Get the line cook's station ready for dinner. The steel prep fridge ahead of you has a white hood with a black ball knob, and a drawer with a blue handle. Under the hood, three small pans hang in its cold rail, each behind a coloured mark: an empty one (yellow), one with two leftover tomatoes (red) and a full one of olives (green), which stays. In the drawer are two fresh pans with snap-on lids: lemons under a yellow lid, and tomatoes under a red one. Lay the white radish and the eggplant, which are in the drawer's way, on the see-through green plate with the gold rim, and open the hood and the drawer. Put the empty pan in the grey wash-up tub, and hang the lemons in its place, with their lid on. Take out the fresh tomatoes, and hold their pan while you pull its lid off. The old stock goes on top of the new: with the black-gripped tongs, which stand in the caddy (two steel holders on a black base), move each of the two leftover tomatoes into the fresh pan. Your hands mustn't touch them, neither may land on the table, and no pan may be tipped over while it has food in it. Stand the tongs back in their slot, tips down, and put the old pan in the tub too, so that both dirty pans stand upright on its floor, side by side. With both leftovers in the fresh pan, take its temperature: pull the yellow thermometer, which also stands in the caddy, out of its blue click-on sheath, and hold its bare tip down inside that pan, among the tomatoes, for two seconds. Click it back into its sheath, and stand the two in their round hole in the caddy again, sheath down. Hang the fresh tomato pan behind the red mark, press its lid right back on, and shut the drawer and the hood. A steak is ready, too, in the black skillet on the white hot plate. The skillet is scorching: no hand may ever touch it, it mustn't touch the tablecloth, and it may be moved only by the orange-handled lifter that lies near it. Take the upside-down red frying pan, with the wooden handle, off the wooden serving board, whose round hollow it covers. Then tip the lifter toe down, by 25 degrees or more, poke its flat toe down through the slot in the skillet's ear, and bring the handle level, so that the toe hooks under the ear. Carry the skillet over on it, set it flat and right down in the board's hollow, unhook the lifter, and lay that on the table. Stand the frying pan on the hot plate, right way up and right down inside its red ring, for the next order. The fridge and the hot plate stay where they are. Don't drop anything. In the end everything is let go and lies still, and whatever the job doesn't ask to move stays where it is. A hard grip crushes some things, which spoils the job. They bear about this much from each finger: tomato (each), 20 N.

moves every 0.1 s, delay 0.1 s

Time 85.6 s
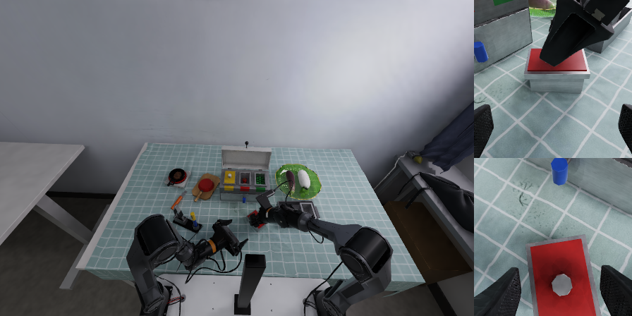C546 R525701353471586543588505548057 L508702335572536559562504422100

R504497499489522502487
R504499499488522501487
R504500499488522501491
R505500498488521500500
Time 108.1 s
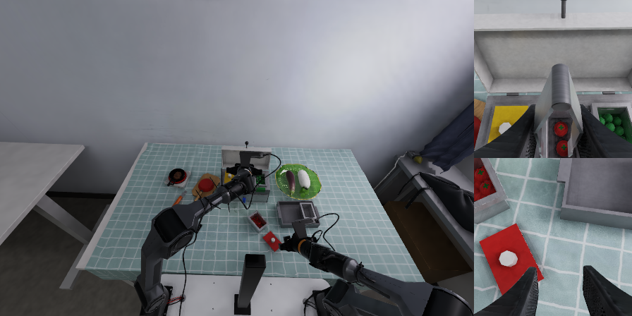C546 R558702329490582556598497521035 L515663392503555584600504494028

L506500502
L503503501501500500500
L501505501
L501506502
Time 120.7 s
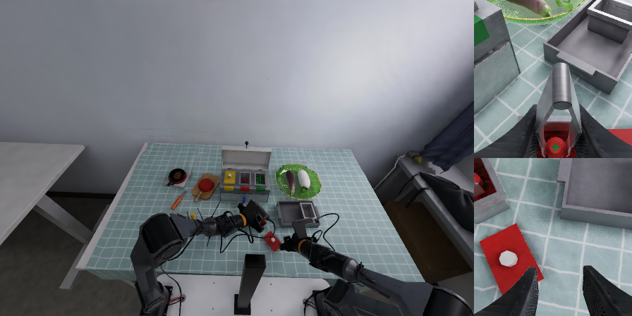C546 R558702329490582556598497521035 L532697351566554552560504420025

L500502500
L500501500500500500514
hold
L500501500500500500496
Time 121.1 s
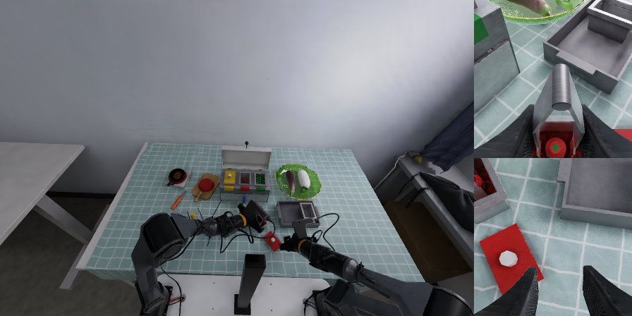C546 R558702329490582556598497521035 L532698351566554552560504420038

L500501500500500501490
hold
hold
hold
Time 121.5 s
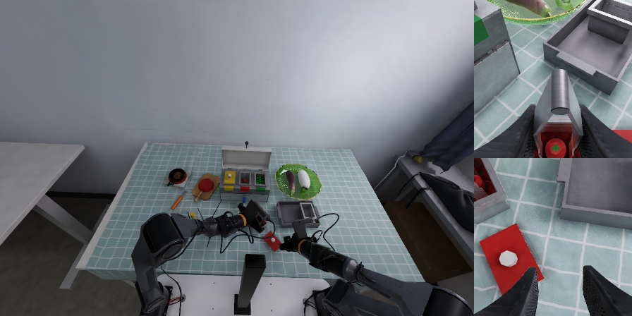C546 R558702329490582556598497521035 L532697352566554552560504420029

L499502500
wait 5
L497495506500499500500
L494489511501497499500
L492489513501497500500
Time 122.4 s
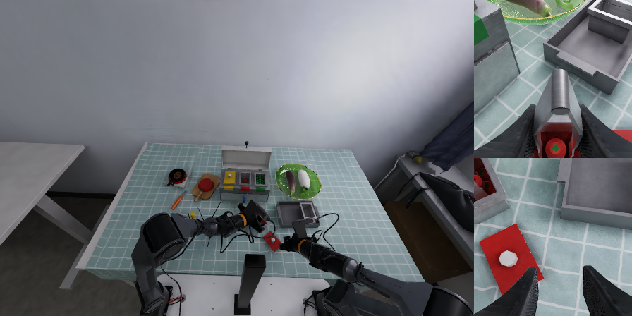C546 R558702329490582556598497521035 L532697352565555552560504420029

L492489513501497499500
L495481510502498499500
L498474506502499498500
L499467504503500498500
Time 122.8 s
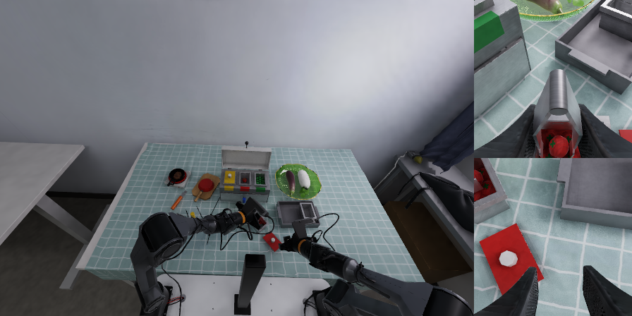C546 R558702329490582556598497521035 L530696354563557554562505422029

L500465504503500497500
L500465504503500497500
L500466503502500497500
L496464512498494496500
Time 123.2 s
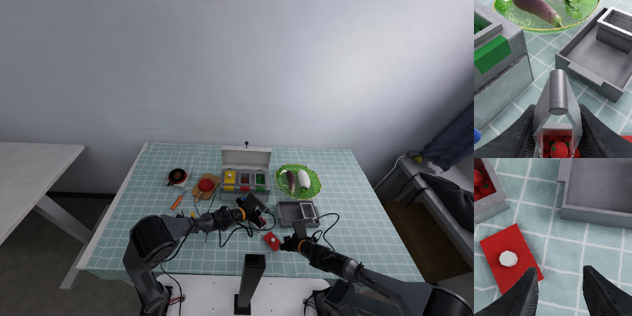C546 R558702329490582556598497521035 L530688354563556554562505422029

L492462521495489494500
L489457528493485493500
L487454531493484492500
L486454532494483493500
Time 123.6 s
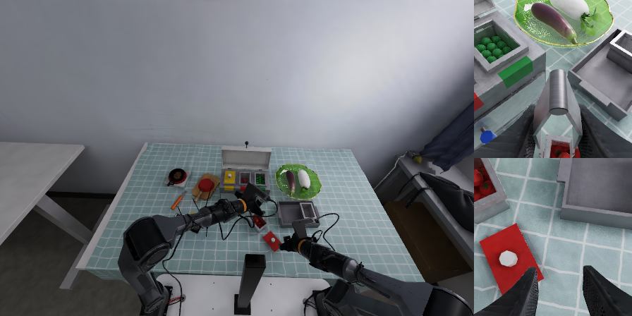C546 R558702329490582556598497521035 L528678362557558558573497432029

L485454533496481494500
L483458536497478495500
L481463540499476497500
L480475543500475500500
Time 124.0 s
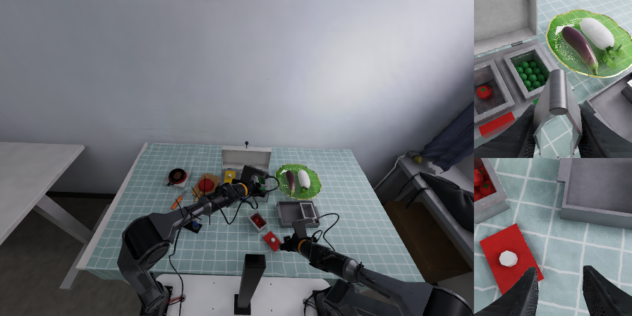C546 R558702329490582556598497521035 L526665373546558567586489450029

L479483545500475502500
L484490531501483502500
L484493530503484503500
L485495531505483504500
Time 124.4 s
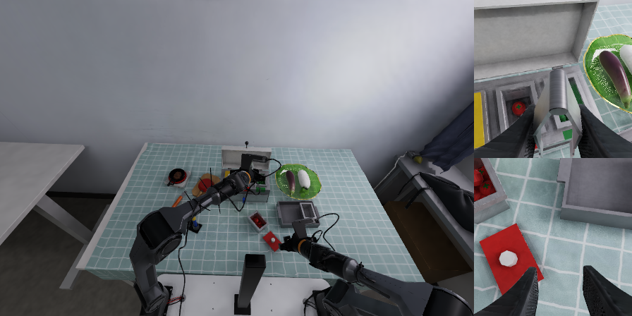C546 R558702329490582556598497521035 L522663384528560575595492470029

L487494527505486503500
L488495524506487504500
L490496521506489504500
L491496520506490504500
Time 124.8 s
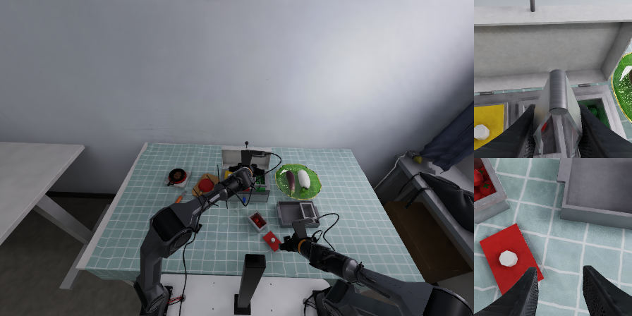C546 R558702329490582556598497521035 L518664393513558580599498486029

L493496517505492504500
L494494514504493503500
L496492508504496502500
L497495505503498501500
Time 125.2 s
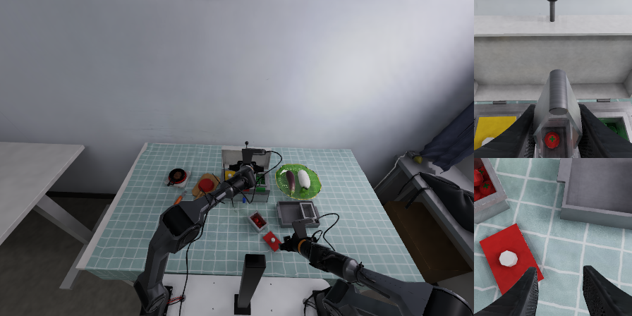C546 R558702329490582556598497521035 L517666398504557582600503494029

L499497504503499500500
L499500504
L499501504
L499501504
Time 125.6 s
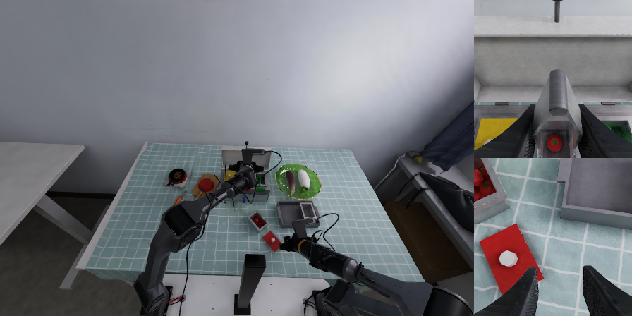C546 R558702329490582556598497521035 L516667398502556583600503495029

L500499504
L500496503
L500495503
L500494503
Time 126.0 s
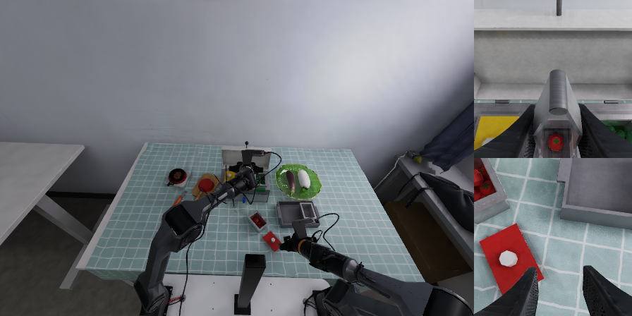C546 R558702329490582556598497521035 L516668398502556582600504495029

L500493503503501499500
L500494503
L499495502
L499496501
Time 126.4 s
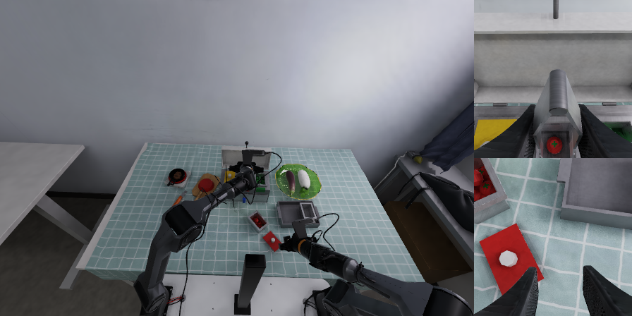C546 R558702329490582556598497521035 L517668399503555584600503494029

L499497500
L499497500
L499497500
L499498500
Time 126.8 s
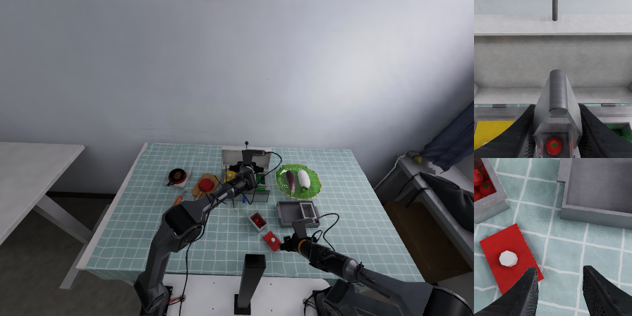C546 R558702329490582556598497521035 L517667399503555584600503494029

hold
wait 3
L500505504
L500509508
L500515507
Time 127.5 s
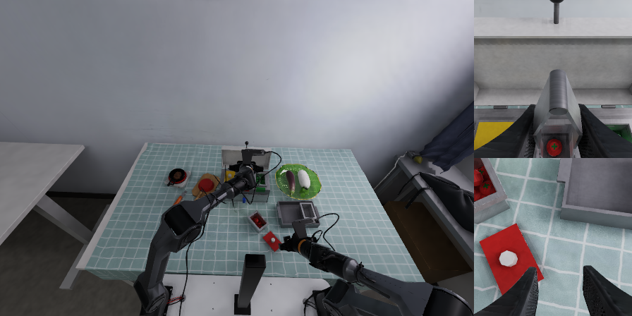C546 R558702329490582556598497521035 L516667400504554584600502494029

L501521506
L502524504
L502526504
L501520503
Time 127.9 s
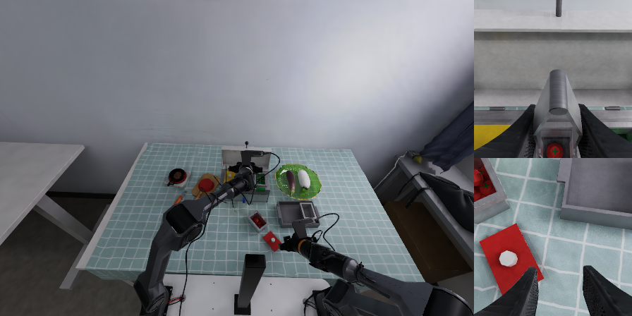C546 R558702329490582556598497521035 L516672401504554584600502494029

L501518502
L501517502
L501517502
L501515502
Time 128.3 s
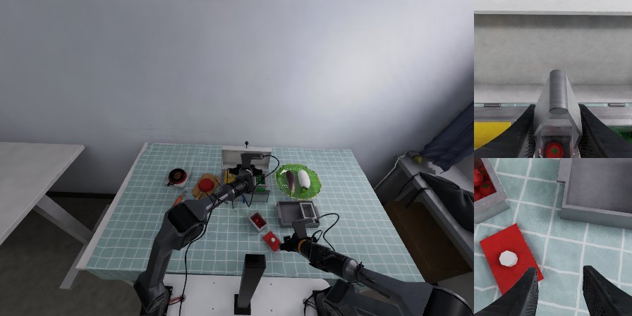C546 R558702329490582556598497521035 L517675401504553584600502494029

L500515502
L500515502
L500515502
L500515501
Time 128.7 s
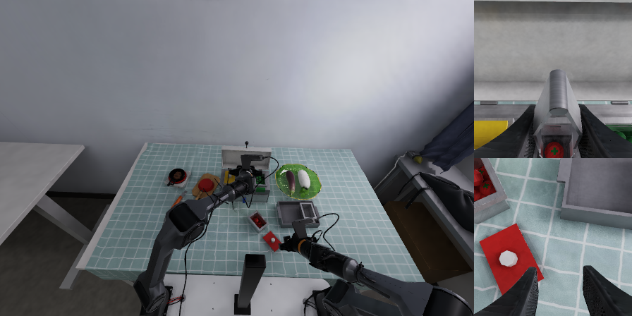C546 R558702329490582556598497521035 L517677402504553584600502494029

L500514501
L500511501
L500509501
L500508500
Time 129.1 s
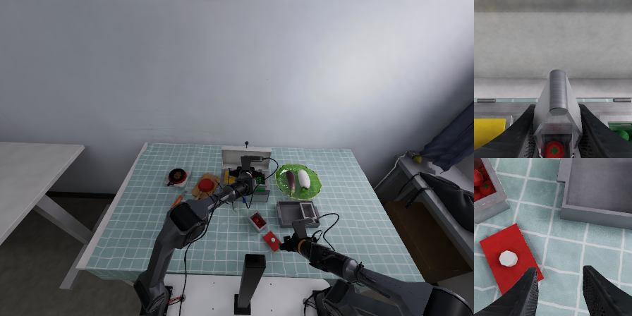C546 R558702329490582556598497521035 L517679402504553584600502494029

L500508500
L500508500
L500507500
L500504500499500501494
L500502500499500501494
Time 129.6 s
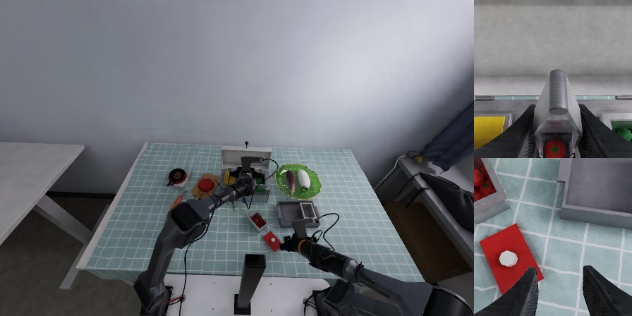C546 R558702329490582556598497521035 L517681402504554584600503494027

L500500500500500500495
hold
hold
hold
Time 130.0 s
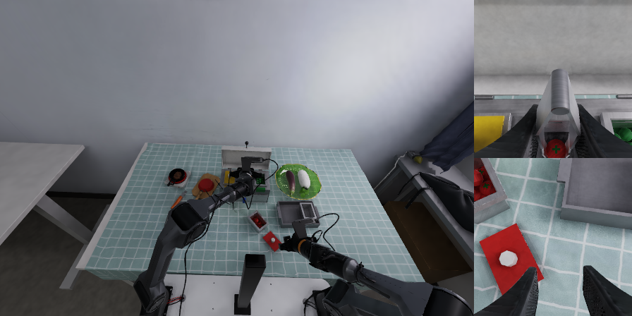C546 R558702329490582556598497521035 L517681402504554584600503494025

L500500500500500500507
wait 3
L498483500501499499500
L497466499501498498500
L497460499501498498500
L497459498501498498500
L497463497
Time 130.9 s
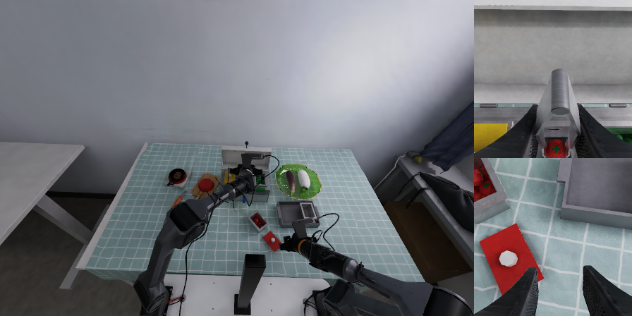C546 R558702329490582556598497521035 L517672402504554584600502495025

L497468497
L497468497
L497467497
L499478485498506497500
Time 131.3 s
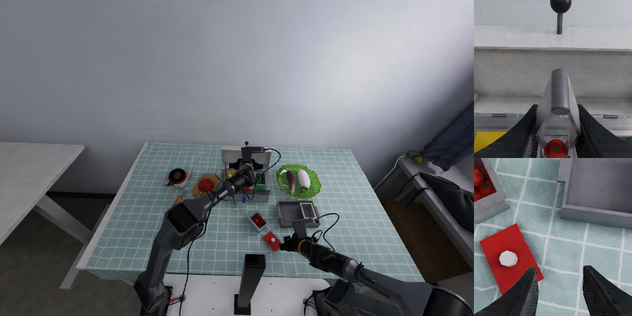C546 R558702329490582556598497521035 L516664402503554584600502496025

L501491473495513495500
L503492464495517493500
L505489461497519492500
L506486459500520491500
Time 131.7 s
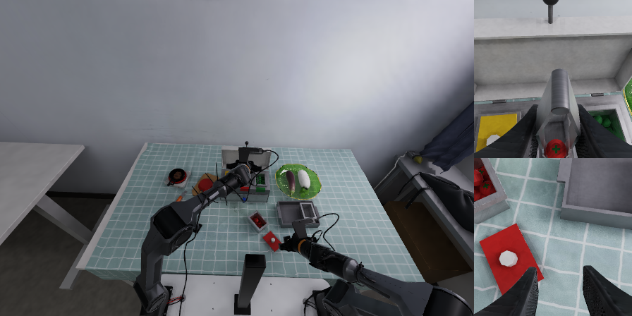C546 R558702329490582556598497521035 L515662392518559579598497480025

L507486458502521491500
L508493459503521493500
L509500460503521495500
L512510463504521497500
